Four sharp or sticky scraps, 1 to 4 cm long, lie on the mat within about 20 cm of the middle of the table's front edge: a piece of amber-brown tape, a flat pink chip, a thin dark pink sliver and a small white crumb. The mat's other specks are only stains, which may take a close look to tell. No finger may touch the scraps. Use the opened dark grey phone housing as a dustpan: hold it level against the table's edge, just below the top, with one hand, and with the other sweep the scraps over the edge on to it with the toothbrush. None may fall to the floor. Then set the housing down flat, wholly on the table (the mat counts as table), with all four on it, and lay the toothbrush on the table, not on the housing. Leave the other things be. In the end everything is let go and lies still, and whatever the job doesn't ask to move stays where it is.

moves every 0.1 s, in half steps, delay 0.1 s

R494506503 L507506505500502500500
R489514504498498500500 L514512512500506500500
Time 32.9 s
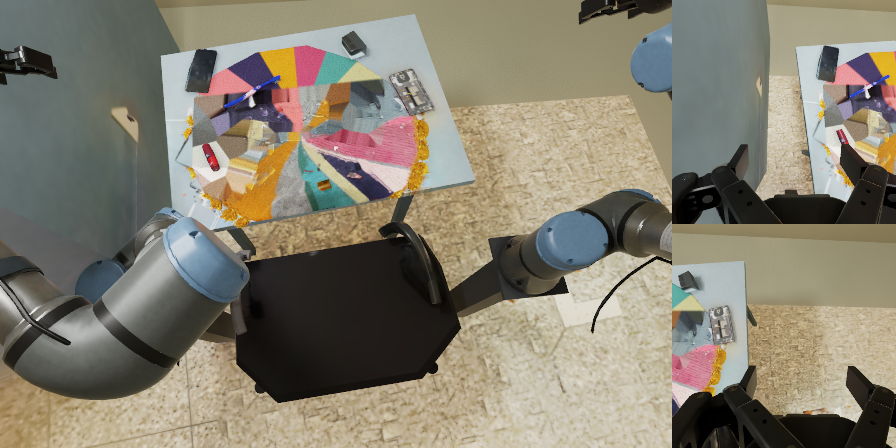C570 R624648405496588547599499511088 L357650375497590544599498512088

R473532511494498499500 L531530529502514500495
R462546515491496497500 L543542539504518499495
R443568522487494496500 L567562558504526499489
R433580526487492496500 L577572568504532499494
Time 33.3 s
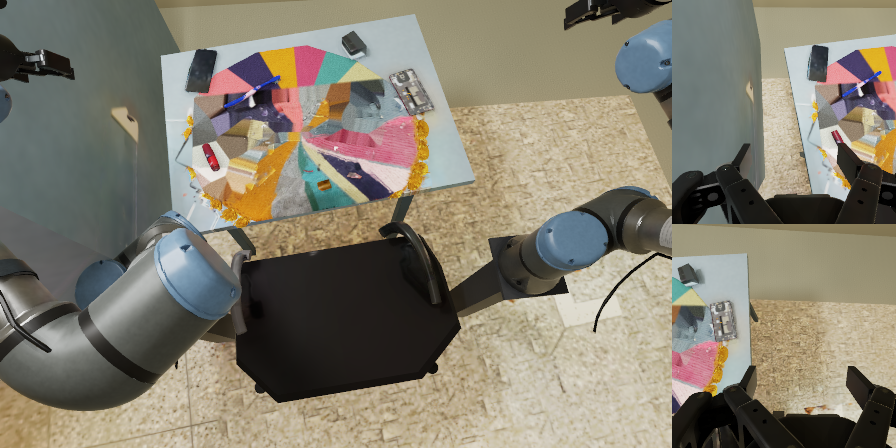C570 R619654407496590544599498513088 L363656381501589546600498503083

R422592528483492497500 L588582576504536497488
R418594528483492497500 L588582576506536497493
R416598531483492497500 L590582578506536497488
R418598530483490497500 L590582578506538499493
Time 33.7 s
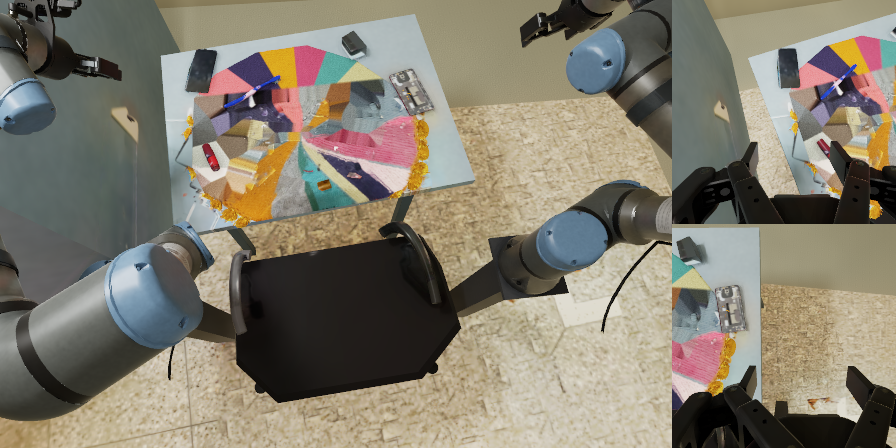C570 R605670412496594534598498518088 L378670394512587547598497481071

R418598530483490497500 L590584578504538499488
R418598530483490497500 L590584576504538499493
R418598530483492497500 L588584576504536497488
R418598528483492497500 L590582576506536497493
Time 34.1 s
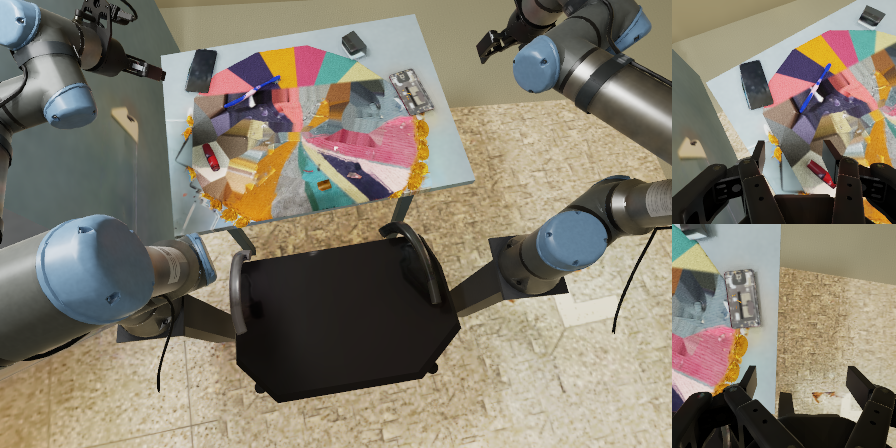C570 R590688418496597524597498525088 L395686409524586545591497458058

R416596529483492495500 L590584576506536497487
R416596531483490497500 L590582578506538499493
R416596533483492497500 L588580578506538499488
R418598530481490497500 L588580578506538499494
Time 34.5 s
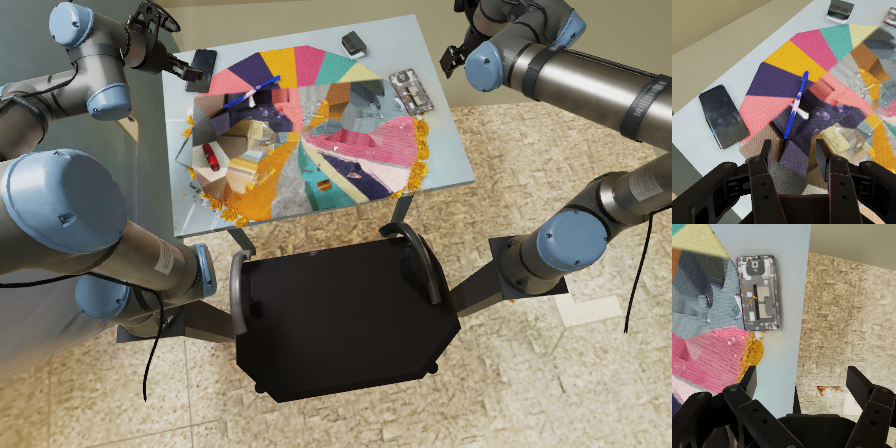C570 R575707423498599512595498530088 L411701423535584541578498438046

R423594527481490495500 L586584575506538497487
R431594526481490495500 L583586573506540499492
R447590521489494498500 L567586560504530499491
R458588517 L555584547504520499500
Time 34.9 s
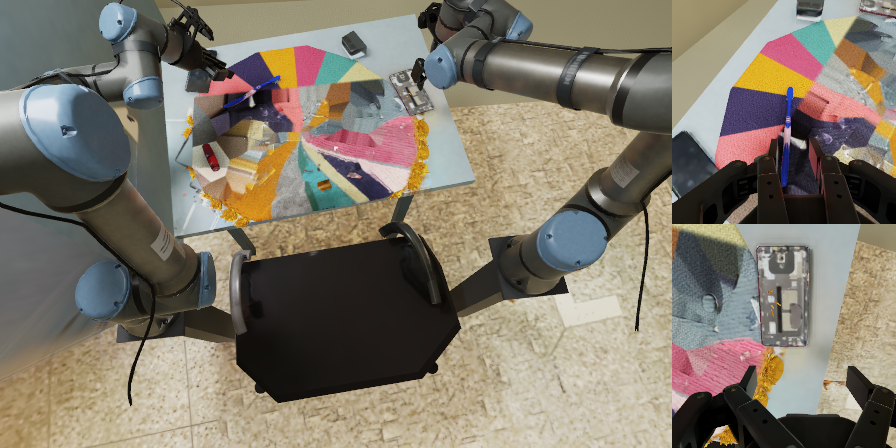C570 R562724428500600501593500536088 L427717436545582534561499421033

R477580508 L529582526502508500500
R490576502 L515580514
R498554498 L503560504
R500538500 L502544500
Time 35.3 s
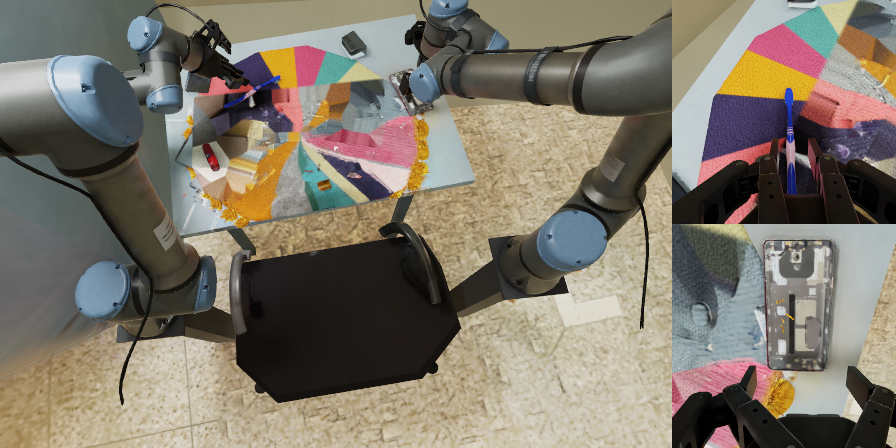C570 R558738429500600500593500536088 L432731441547582532556500417031

R498516500 L502520500
R500508500 L500510498
hold
hold
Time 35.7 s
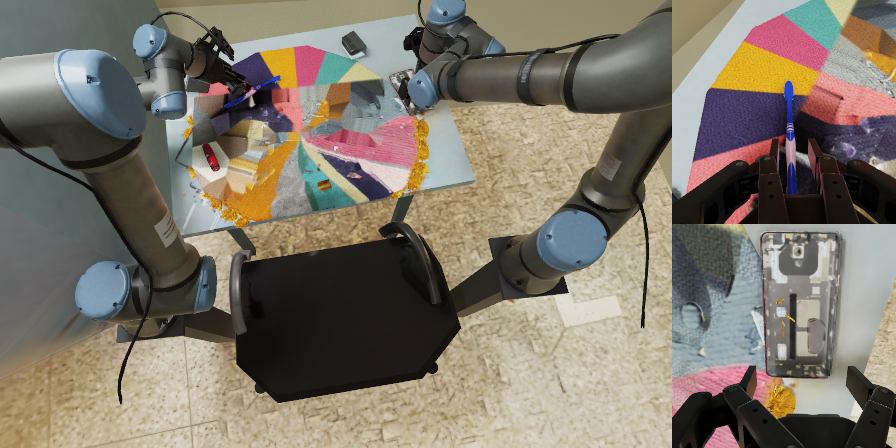C570 R558742429500600500593500536088 L432735441547582532556500417031

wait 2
R500508500 L500510502
R500516498 L500520502500498500500
R502530498 L500538500
R502536498500498500500 L500546498
R500534498 L500544498
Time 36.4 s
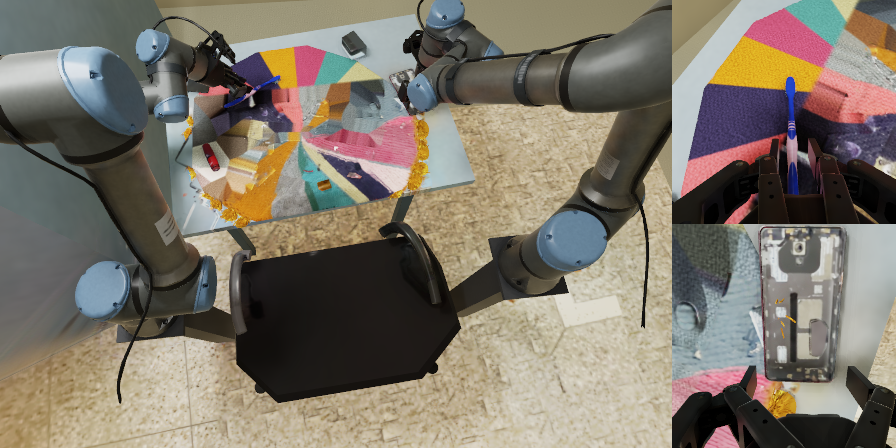C570 R558745429500600500593500536088 L432739441547582533557500418031

R500526498 L500534500
R500518500 L500522500
R500514500 L500518500
R500506500 L500508500
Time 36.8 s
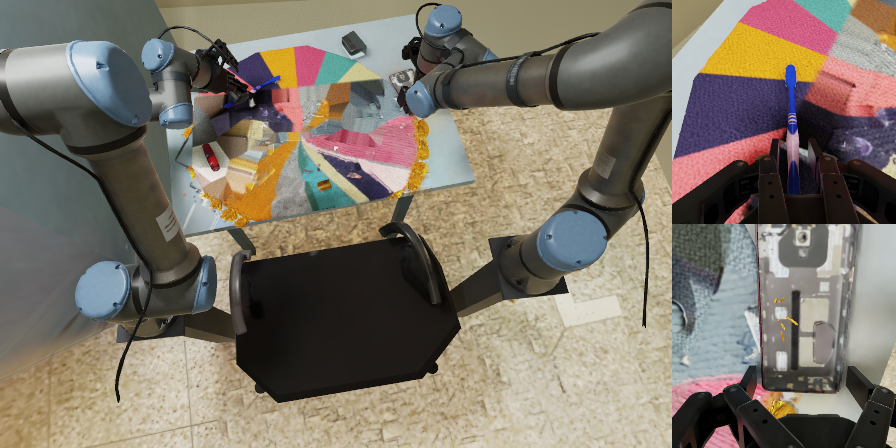C570 R558750429500600500593500537088 L432745441547582533557500418031

L500504500
hold
hold
L500500500500498500470
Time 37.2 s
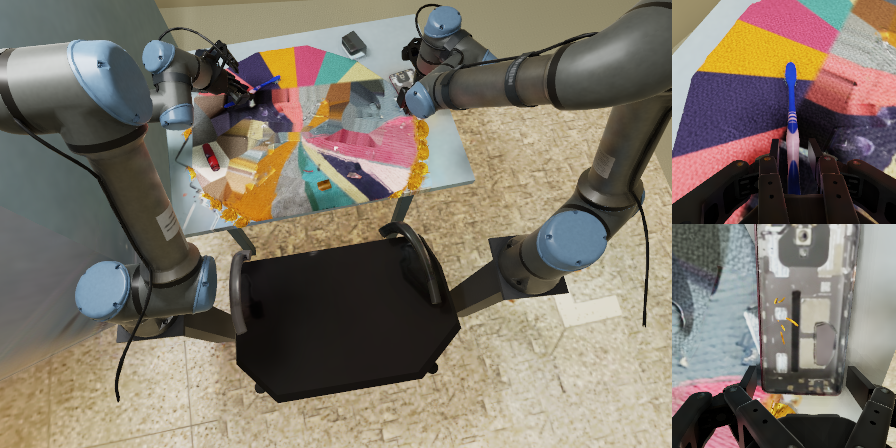C570 R558750429500600500593500537088 L432746441547582533557500418031

L500500500500498500470
R502500500500500500493 L500500500500500500470
R502500500500500500493 L502500498500502500486
R500500500500500500489 L502500498500500498489
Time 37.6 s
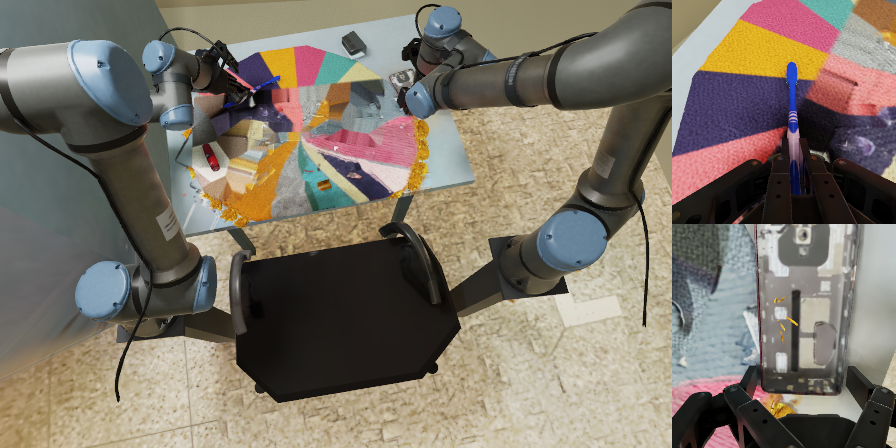C570 R558750429500600500593500537085 L432746441547582533557500418012

R500498502 L500500500500498500489
R502500502500500500485 L500500500500498500489
R502500502500500500487
R502500502500500500487
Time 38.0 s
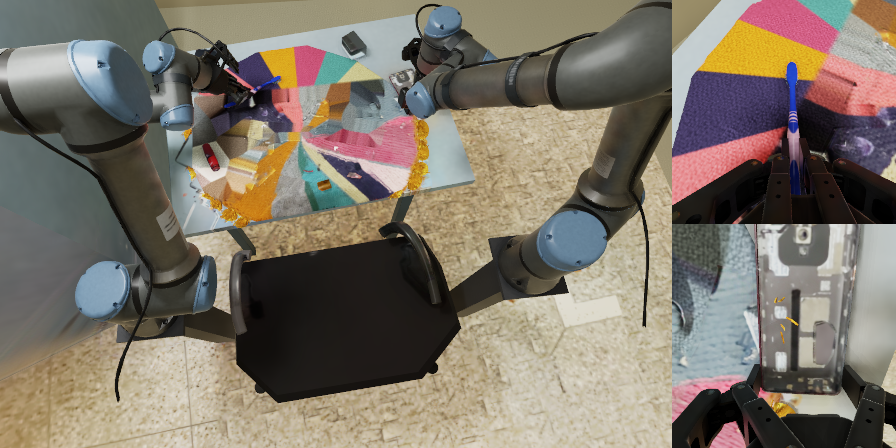C570 R558750429500600500593500537079 L432746441547582533557500418012

R500500500500500500487 L500500498
R497490494 L502496498
R494480489 L501492496
R485454472 L505480491
R479436459 L506472487
R464440429 L510460478
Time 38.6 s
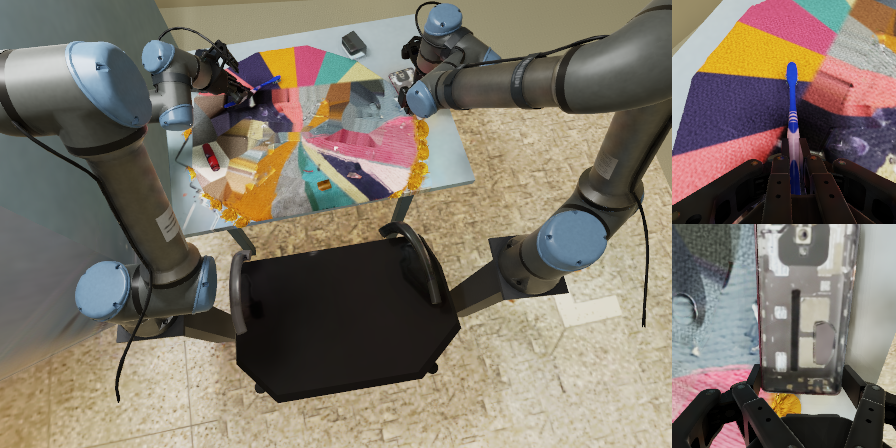C570 R557745426500600500593500537079 L432744440547582533557500418012

R454456406500504500490 L512454474
R441482380 L520456460500504500490
R437494371500506500490 L524464451500506500490
R432504363500506500490 L531480434498512500490
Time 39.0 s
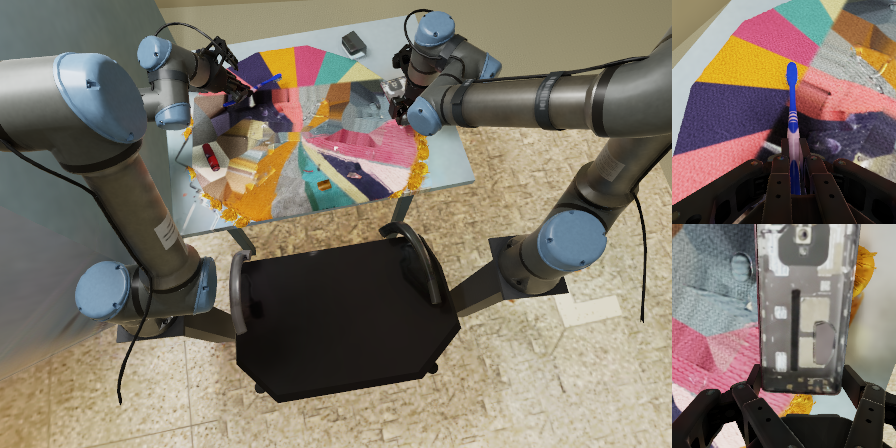C570 R548738408500600500594500535079 L435737434547582532557500418012

R432504365500508500490 L536488425498516502490
R432504363500506500490 L538496416498518502490
R432504363500506500490 L540496416500518502490
R432502361500506502490 L540498414500518502490
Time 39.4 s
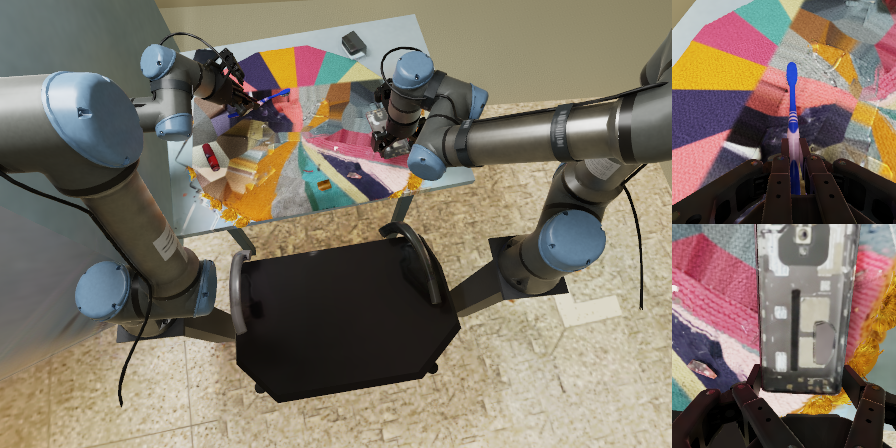C570 R536739383501600500595499531079 L441735420549583527548500413012

R432502363500508502490 L540498414500518502490
R432502363500506502490 L540498414498518502490
R432504363500506500490 L540498414498518502490
R432504363500506500490 L540498414500518502490
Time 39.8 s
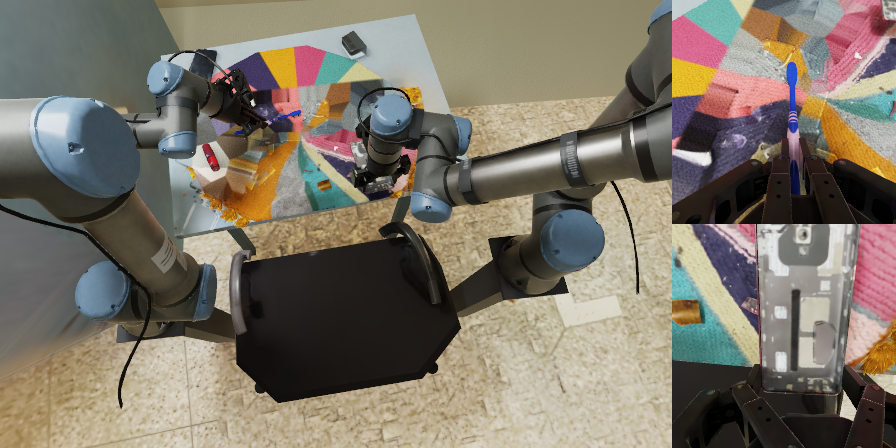C570 R523740358500600500596500527079 L449734405550584521538500408012

R434504363500506500490 L540498414500518502490
R430504364500506500490 L538498416500518500490
R432504363500506500490 L537500419498516500490
R433506371500506500490 L532502428498514500490
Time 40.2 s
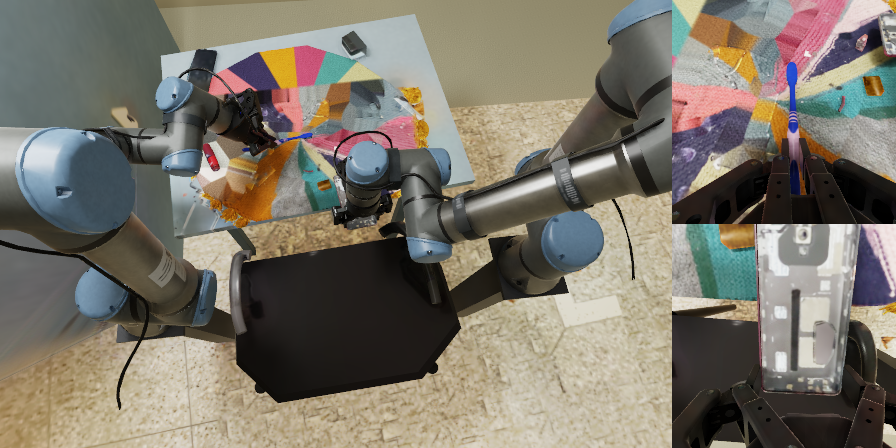C570 R511741333500600500597500524079 L456734389552584515527500404012

R441506378500506500490 L530506436498514502490
R452520411 L524512449500510502490
R465530437 L521520456
R478546479 L517524467
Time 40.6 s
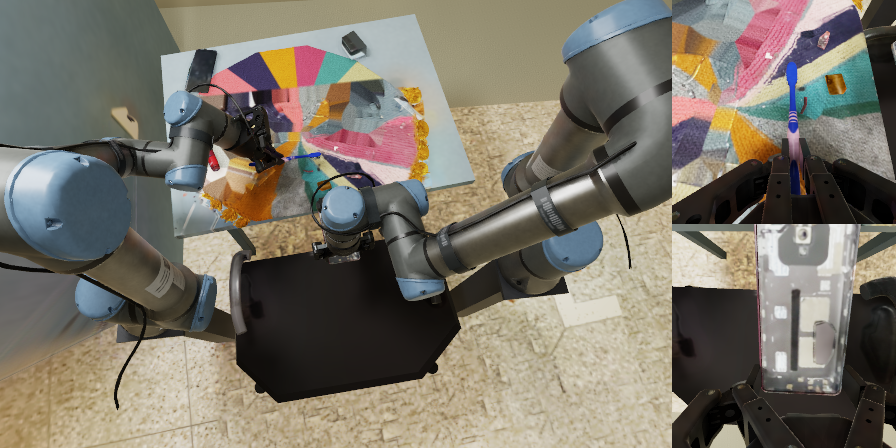C570 R501743313500600500598500521079 L461736378552585510520500402012

R486552502 L513526471
R493542519 L509520480
R497524521 L506514487
R498508513 L503506495
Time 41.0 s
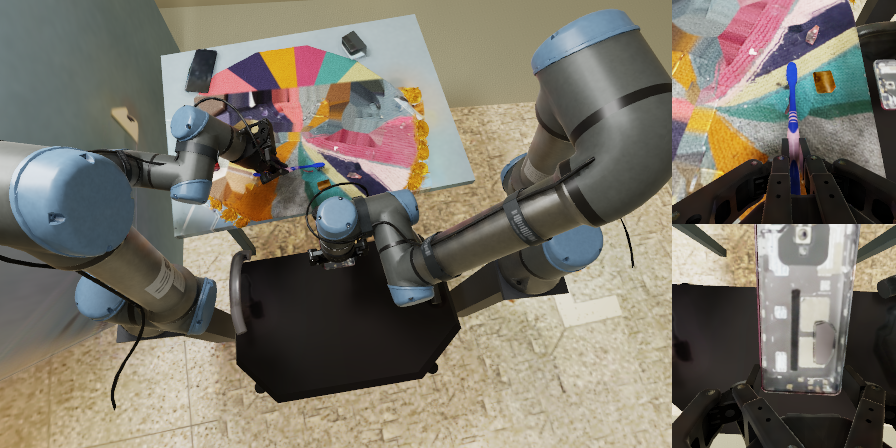C570 R499751313500600500598500521079 L463740373552585510520500402012

R499504506
hold
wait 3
R499500506 L499508496
R496500511 L500516490
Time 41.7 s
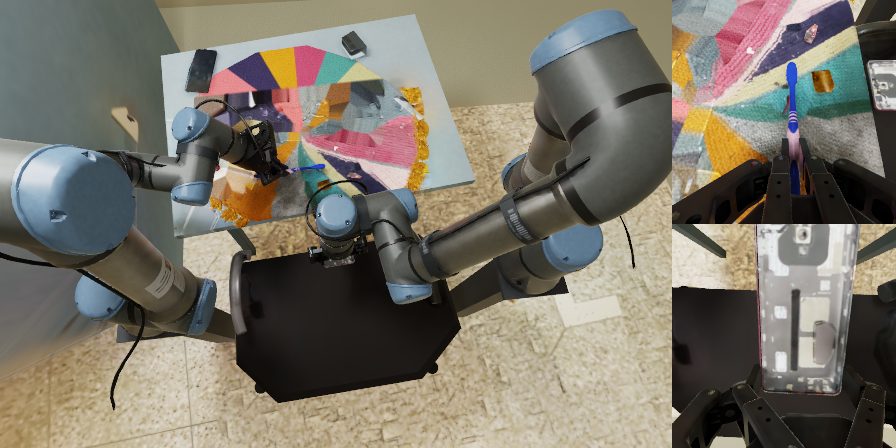C570 R499751314500600500598500521079 L463741373552585510520500402012

R496500511 L500516490
R497500505 L501506496
hold
hold
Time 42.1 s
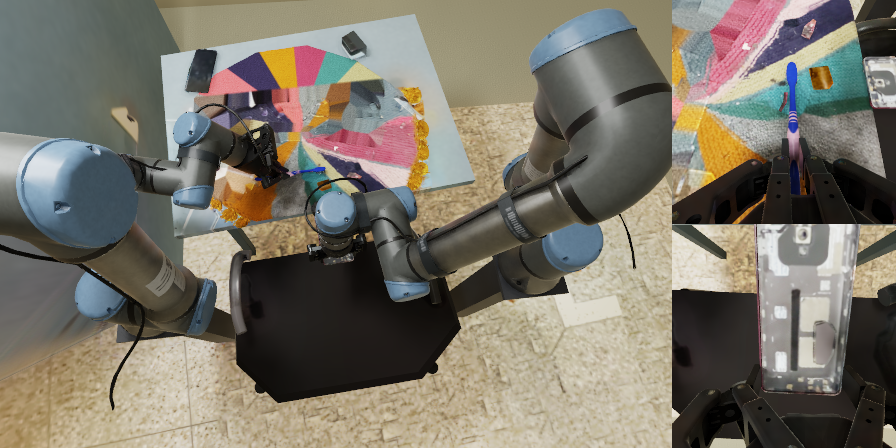C570 R498751316500600500598500521079 L463743371552585510520500402012

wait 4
L500508498500500502490
R500498500 L499516494
L503514483
L505508473
L508502454
L511502443
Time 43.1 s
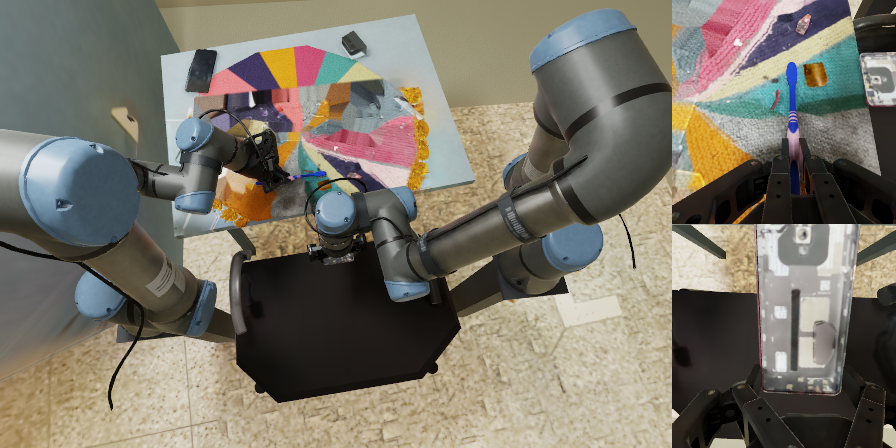C570 R498752316500600500598500521079 L464744368551585510520500402012

L514500427
L517500422
L516500414
L516502416
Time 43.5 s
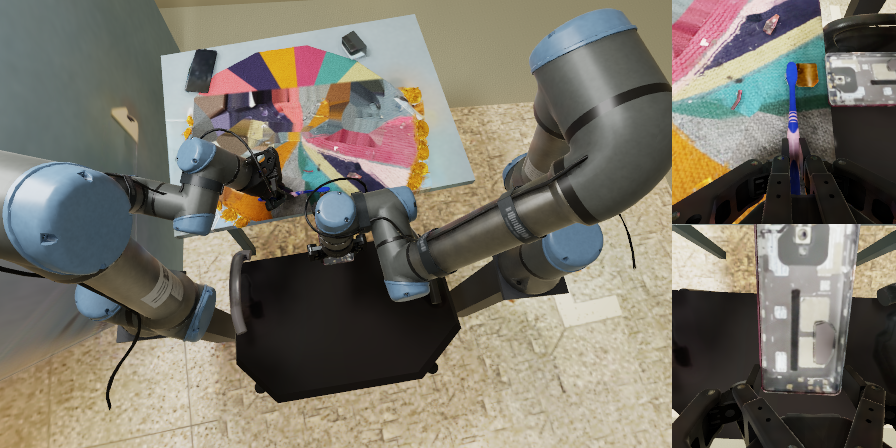C570 R498751316500600500598500521079 L467744355551585510520500402011

L516500414499500504490
L516500414497500507490
L516500414499500506490
L516502414499500504490
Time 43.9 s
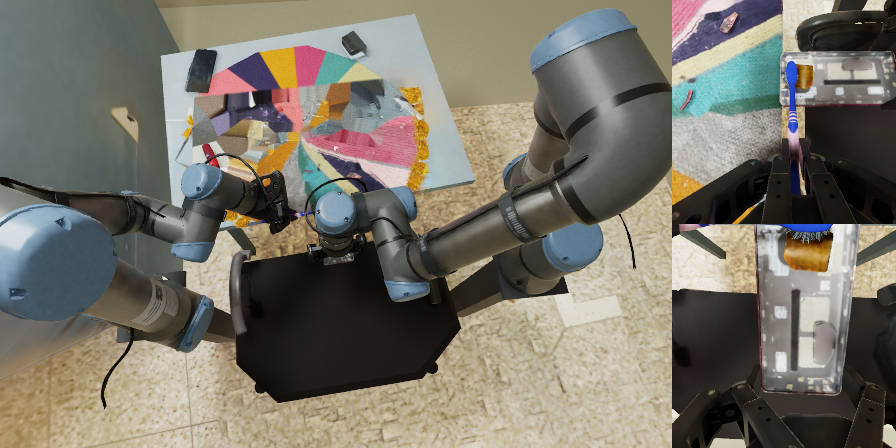C570 R498751316500600500598500521079 L470744340549587510520500402011

L516502424
L513500433499500504490
L507490460500500500490
L503478479
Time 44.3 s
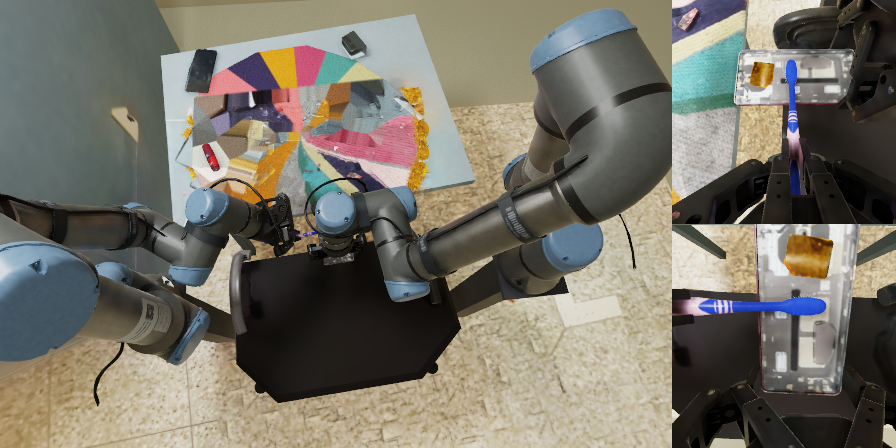C570 R498751316500600500598500521079 L472744327547588510520500402011

L494478511
L488484526
R491500497 L474488571
R485500494 L462490600
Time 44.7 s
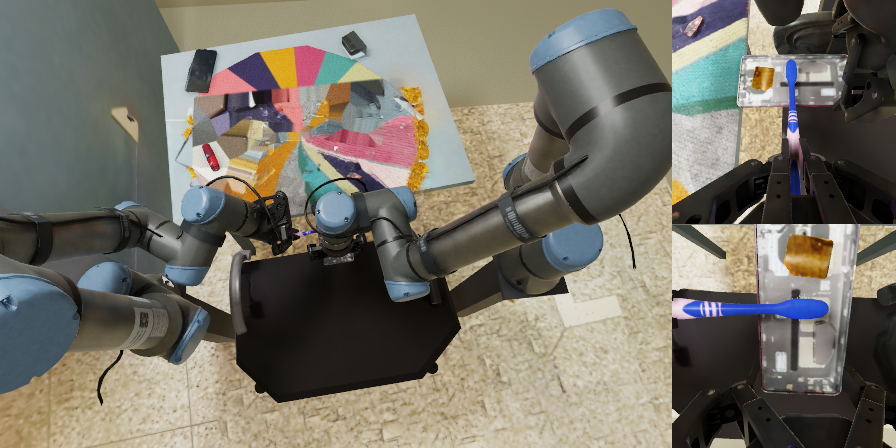C570 R498751316500600500598500521079 L471741329547587509520500402011

R468500491 L450494632
R460502489 L447498639
R462502490 L444500646
R475502496 L445500643
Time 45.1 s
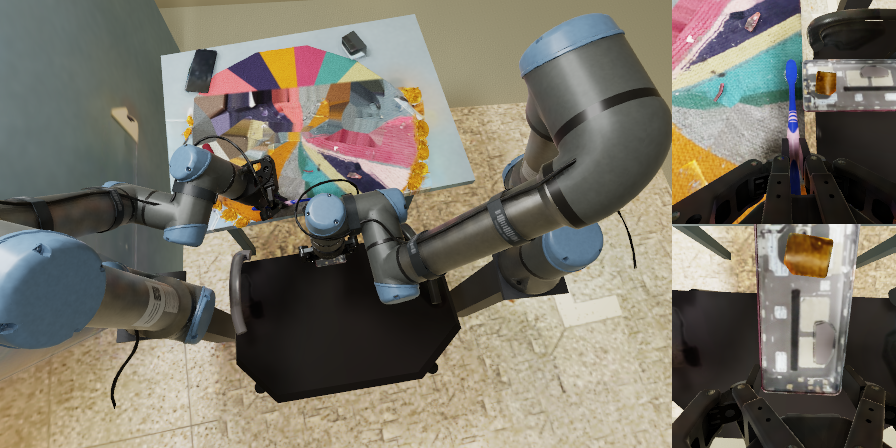C570 R492751314500600500598500521079 L462740352548587510520500402011

R489502498 L449508630
R496502499 L455514617
L467518583
L477516557
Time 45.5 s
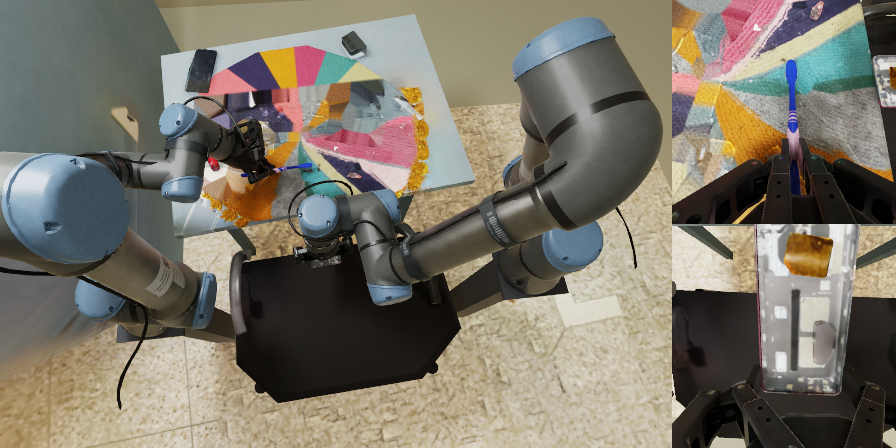C570 R490751314500600500598500521079 L454741375548587510520500402011

L490510524
L496504511
hold
hold
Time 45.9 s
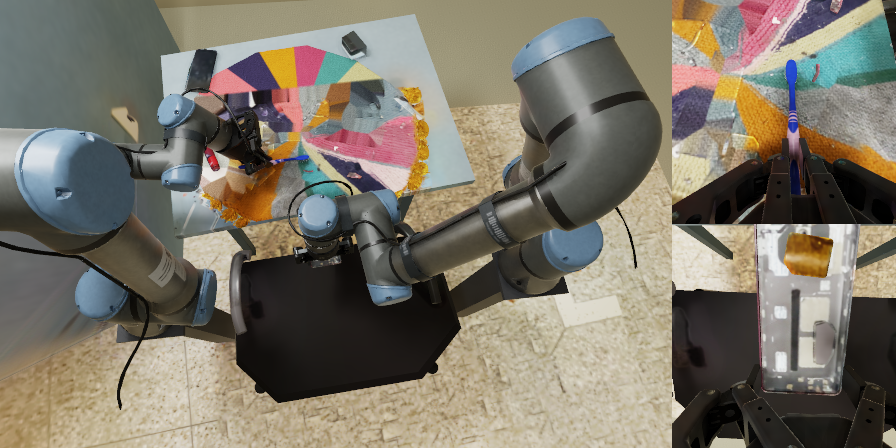C570 R490751314500600500598500521079 L451742380548587510520500402011

L504508497
R498500500 L507516495
L507516483
L507508472
L508502452
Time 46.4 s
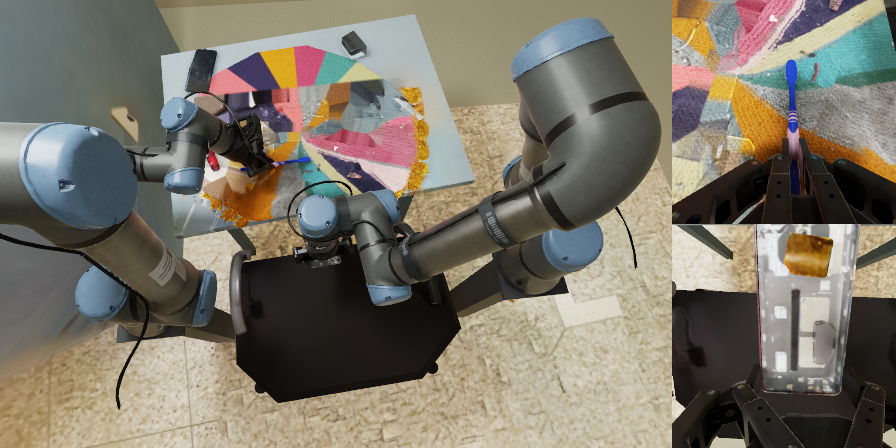C570 R490751314500600500598500521079 L453744379548587510520500402011

L512500439
L515500420
L517500412
L518500406
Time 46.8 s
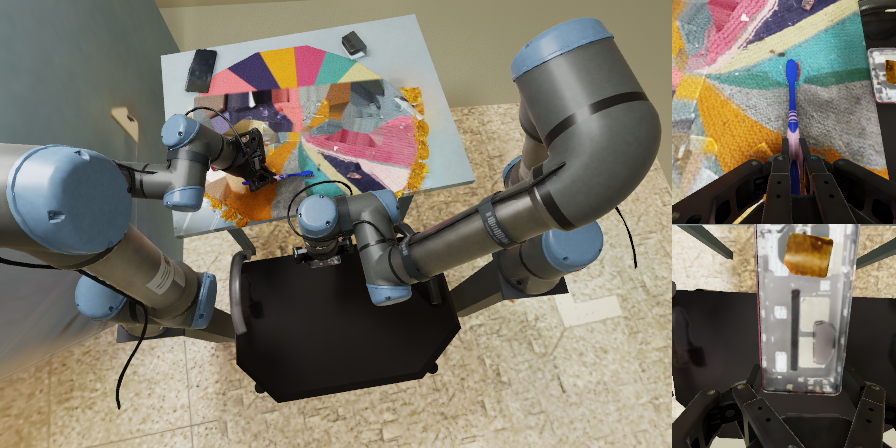C570 R490751314500600500598500521079 L455745367548587509520500402011

L519500408
L519500408500500502490
L519500408
L516500414499500506490
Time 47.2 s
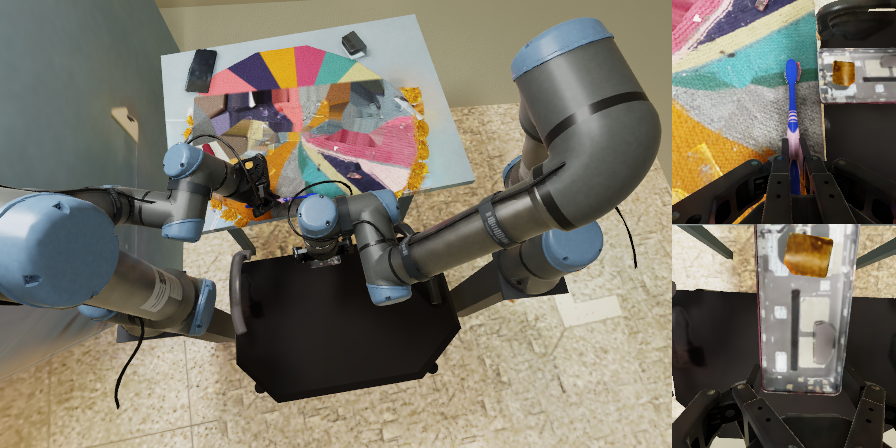C570 R490751314500600500598500521079 L458744350547588510520500402011

L513500423499500506490
L514502429499500506490
L514502429
L512502437499500504490
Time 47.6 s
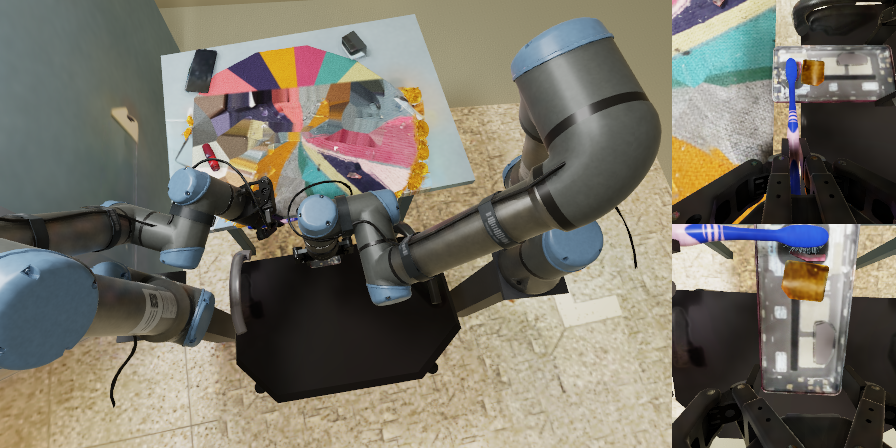C570 R490751314500600500598500521079 L461744336544589509520500402011

L509500446
L504490467500500500490
L503478481501500496490
L505478507
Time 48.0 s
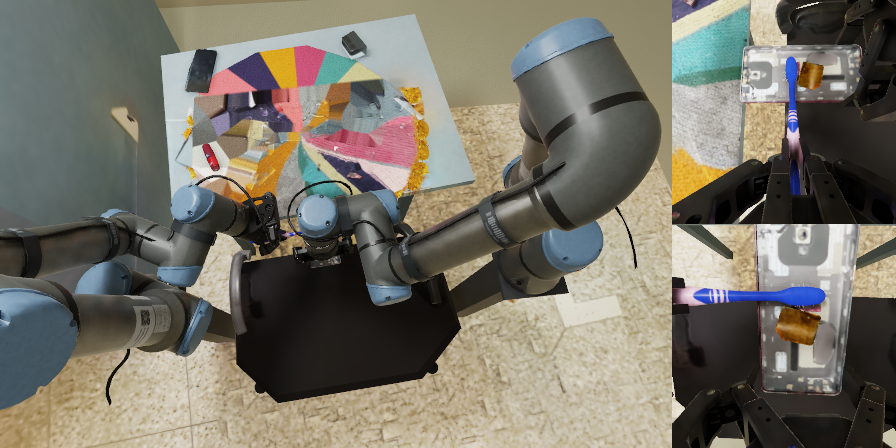C570 R490751314500600500598500521079 L463743328544590509520500402011

L512484522
R512498500 L527490562
R523500502 L537490589
R552498507 L551496619
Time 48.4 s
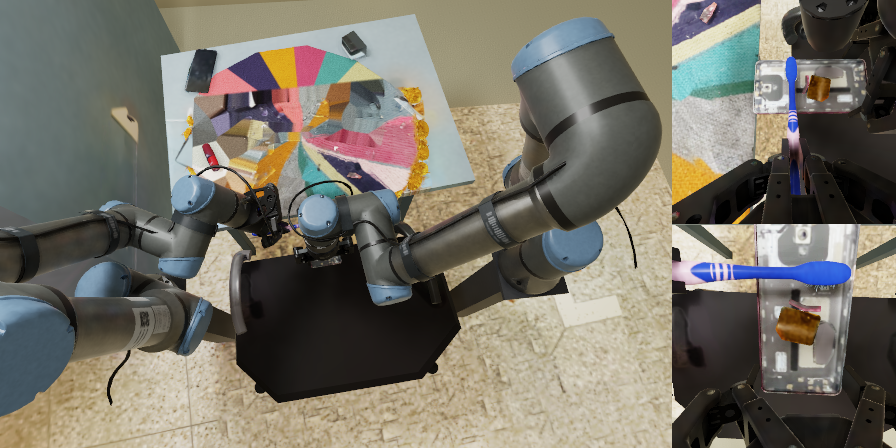C570 R491751314500600500598500521079 L466740334545589509520500402011

R573498512 L554498629
R596498516 L557500634
R603498519 L557502634
R592498517 L551508619
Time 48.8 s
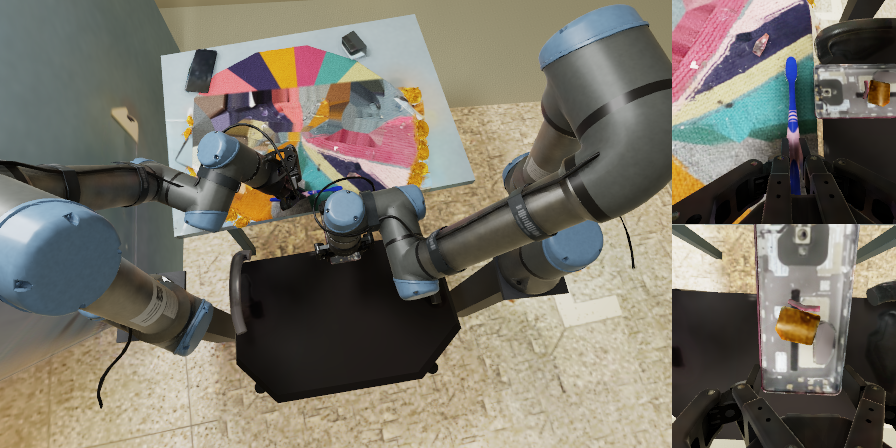C570 R505751317501600500598499521079 L476740358545589509520500402011

R580498515 L546516606
R554500509 L531518572
R540498507 L523516551
R517498503 L508510521
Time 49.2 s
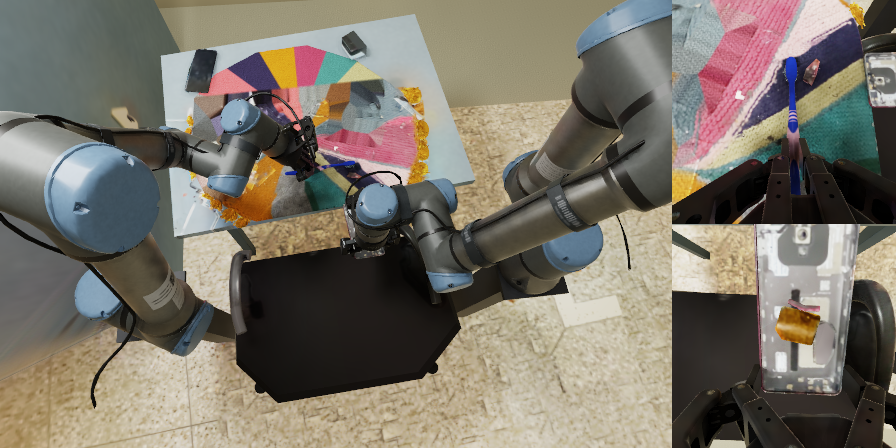C570 R519751320501600500598499521079 L484742376545589509520500402011

R506498501 L504504510
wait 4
L499508496
L499516494498500502490
L501516482
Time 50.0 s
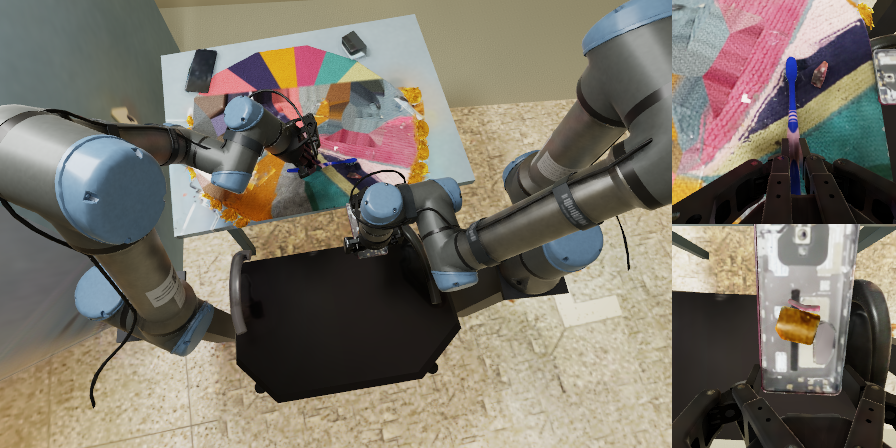C570 R520751320500600500598500521079 L485743377545589509520500402011

L504508473
L508502454
L512498441
L516498424
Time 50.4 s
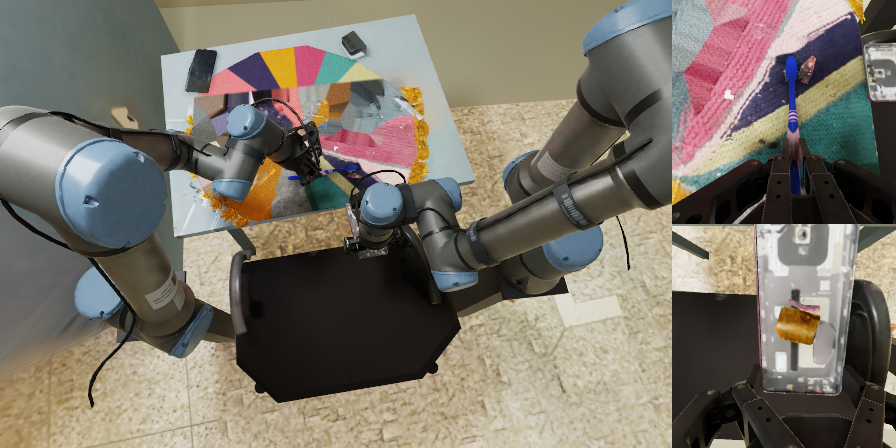C570 R520751320500600500598500521079 L485745372544590508520500402011

L518498416
L519500410500500502490
L519500408
L516500416501500504490
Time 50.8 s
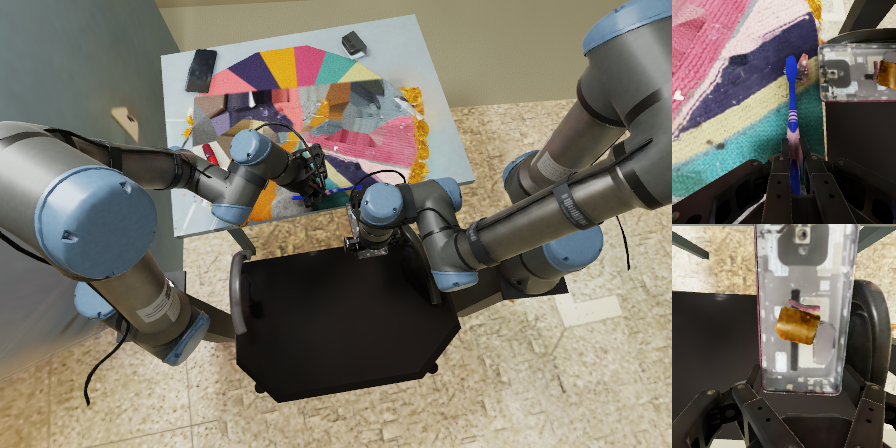C570 R520751320500600500598500521079 L489745356543590508520500402011

L514498427499500506490
L512498441
L509500448
L506490466
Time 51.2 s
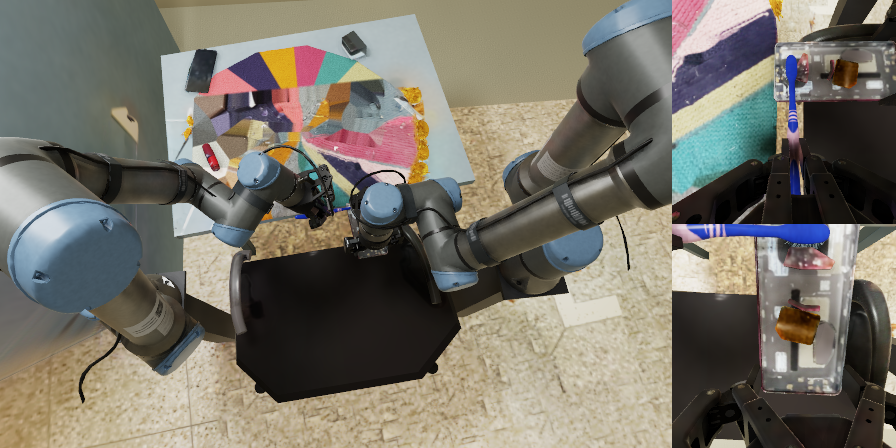C570 R520751320500600500598500521079 L491745343540591508520500402011

L503478483
L497476507
L492484524
R493500497 L481488558
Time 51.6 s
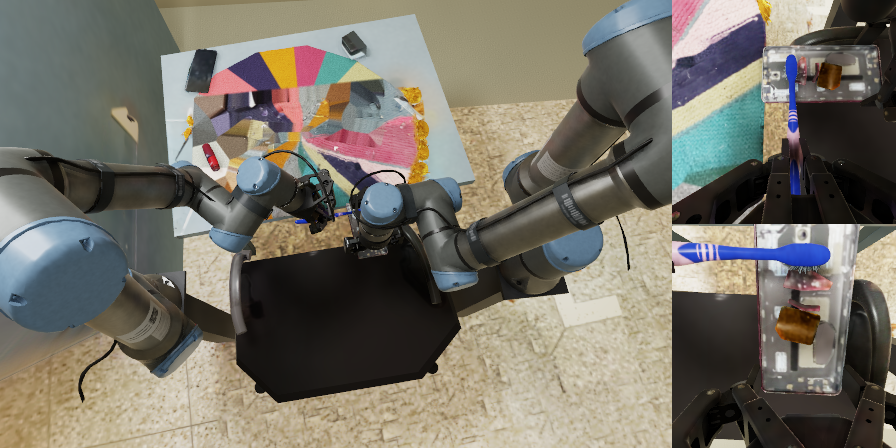C570 R520751320500600500598500521079 L491742341540591508520500402011

R485500494 L472486584
R466502492 L462490612
R454502490 L458494623
R458502493 L455500629
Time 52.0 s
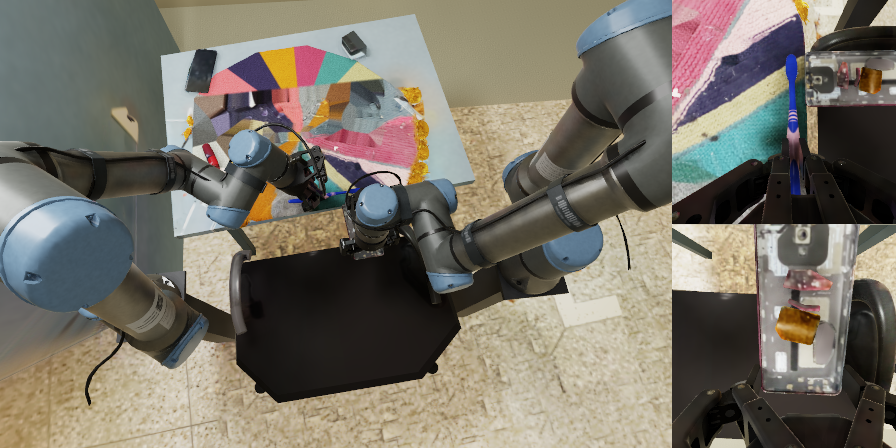C570 R516751319500600500598500521079 L486740357540591508520500402011

R469502497 L455500629
R486502502 L455502627
R494502501 L455500627
L460508612
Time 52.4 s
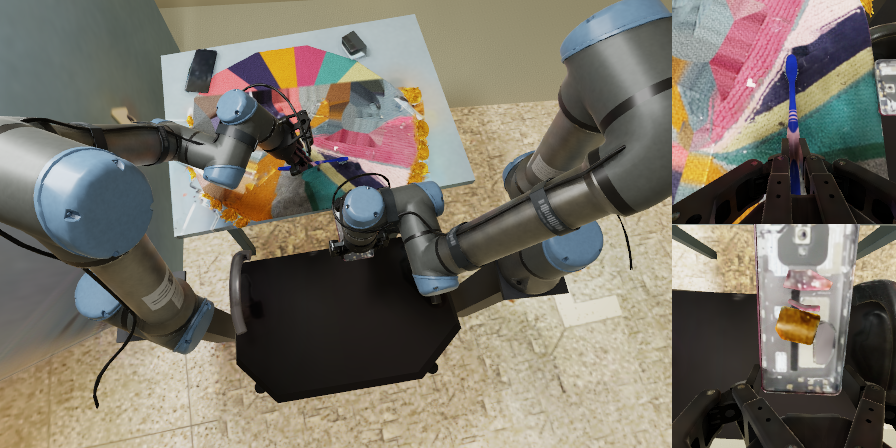C570 R511751318500600500598500521079 L478740380540591508520500402011

L466514597
L477518567
L484512547
L493506519
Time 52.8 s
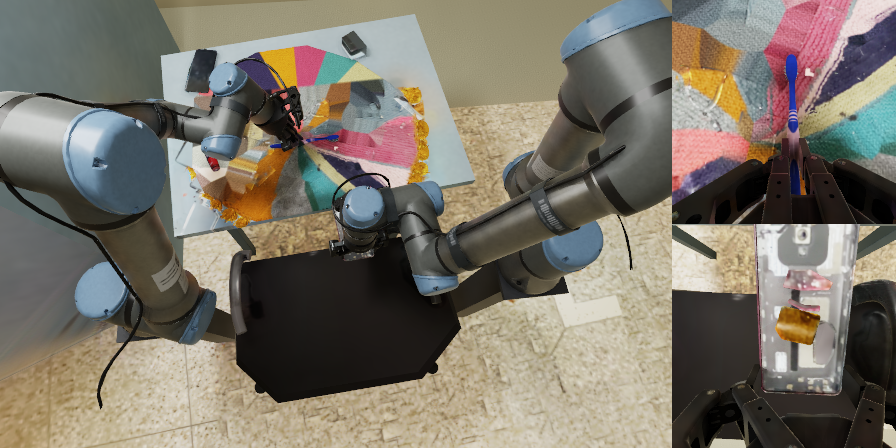C570 R511751318500600500598500521079 L472742397540591508520500402011

L497502509
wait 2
R498498500 L502508498
L501516494
L503516483
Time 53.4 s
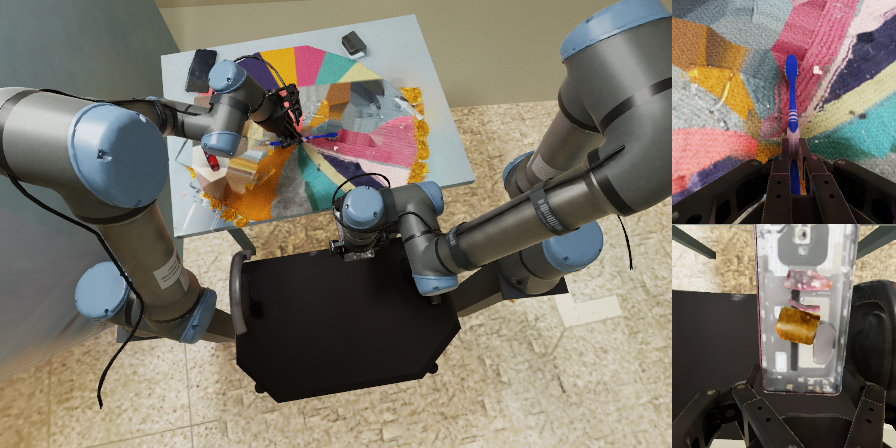C570 R511751318500600500598500521079 L471743398540591508520500402011

L505508473
L510502454
L513498443
L514498427
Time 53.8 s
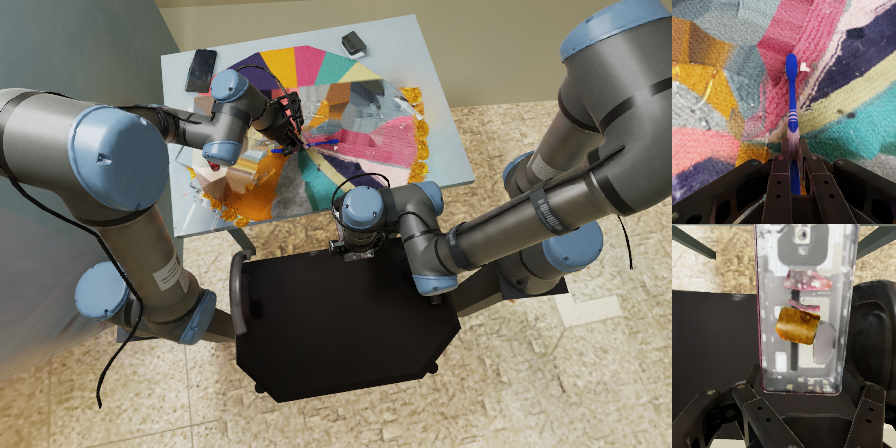C570 R511751318500600500598500521079 L473745393540591508520500402011

L515498420
L518498414
L518498414
L518498414
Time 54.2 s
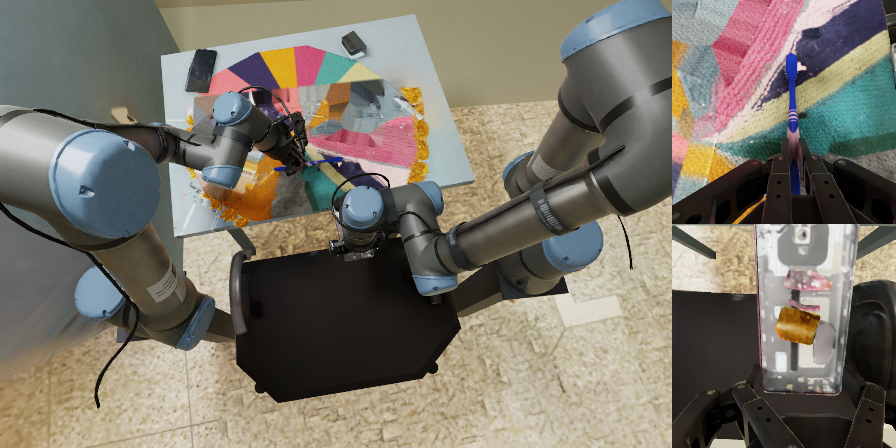C570 R511751318500600500598500521079 L476745378540591508520500402011

L518500414
L518500414
L518498414
L516498414500500502490
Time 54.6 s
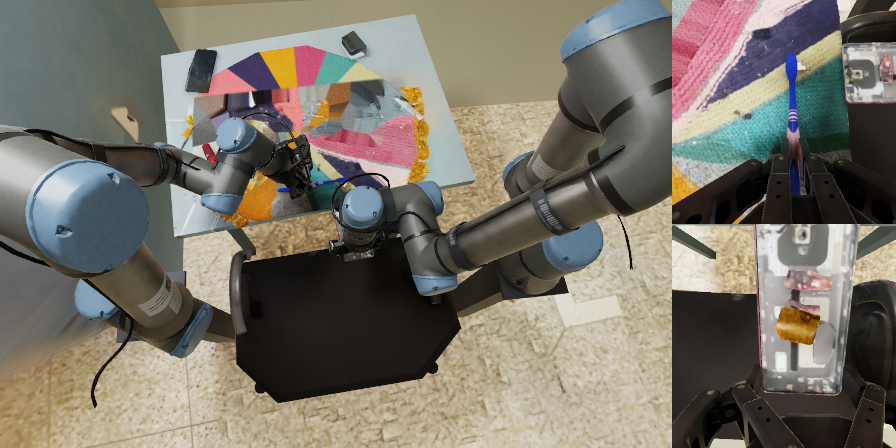C570 R511751318500600500598500521079 L479745362540591508520500402011

L516498416
L516500418499500506490
L517500420499500508490
L509488448499500504490
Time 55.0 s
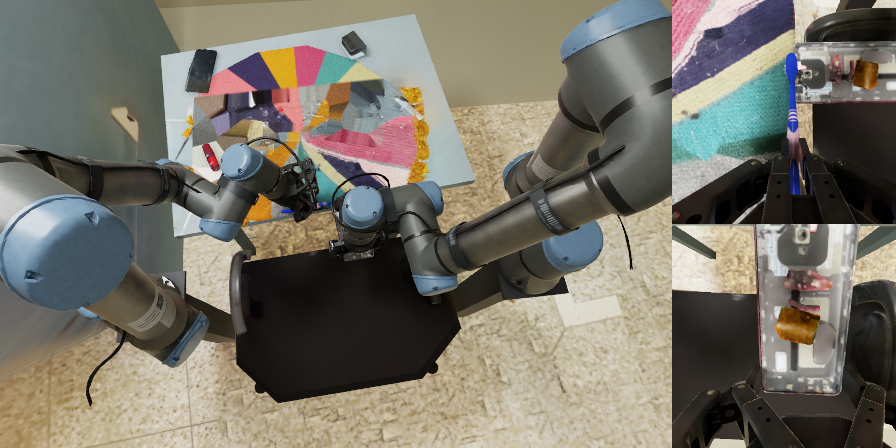C570 R511751318500600500598500521079 L482745347538592508520500402011

L504478475
L490474504
L482482511
L450486531502500498490
